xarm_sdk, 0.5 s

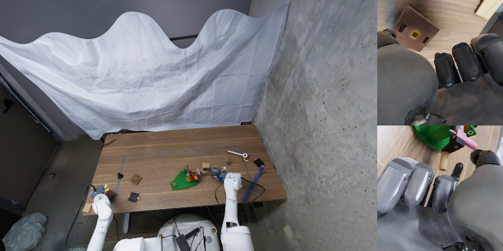R 528 -158 107, 9 98 -17, -33 19 93, 18, tips -67 -151 218, -66 -177 218, -31 -144 124, -10 -148 121, 4 -150 111. L 404 560 57, -1 1 -100, 50 87 0, 78, tips -63 118 228, -63 211 229, -23 143 133, -4 147 129, 11 154 118. Camera -90 -40 1311, 67 -1 -75, -6 -100 -3
right.set_servo_cartesian([528.2, -158.2, 106.9, 100.6, 19.7, 178.2])
right.set_gripper_position(165)
right.move_thumb(-66.9, -151.0, 218.0)
right.move_index(-65.7, -176.7, 218.3)
right.move_middle(-31.4, -143.9, 124.2)
right.move_ring(-9.9, -148.1, 121.4)
right.move_little(4.3, -149.5, 110.8)
left.set_servo_cartesian([403.7, 560.2, 57.1, 179.8, -0.6, 150.2])
left.set_gripper_position(710)
left.move_thumb(-63.3, 118.0, 228.5)
left.move_index(-63.0, 210.6, 229.4)
left.move_middle(-22.8, 143.2, 133.1)
left.move_ring(-3.5, 147.1, 129.3)
left.move_little(10.6, 154.4, 117.5)

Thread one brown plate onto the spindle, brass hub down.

right.set_servo_cartesian([528.2, -158.1, 106.8, 100.6, 19.8, 178.2])
right.set_gripper_position(184)
right.move_thumb(-66.5, -151.8, 217.8)
right.move_index(-65.4, -176.0, 218.1)
right.move_middle(-31.4, -144.0, 124.1)
right.move_ring(-9.9, -148.0, 121.6)
right.move_little(4.2, -149.7, 110.6)
left.set_servo_cartesian([385.0, 566.1, 31.9, 180.4, -0.8, 150.2])
left.set_gripper_position(727)
left.move_thumb(-63.2, 118.1, 228.5)
left.move_index(-62.8, 210.3, 229.5)
left.move_middle(-22.8, 143.3, 133.0)
left.move_little(10.5, 154.5, 117.4)
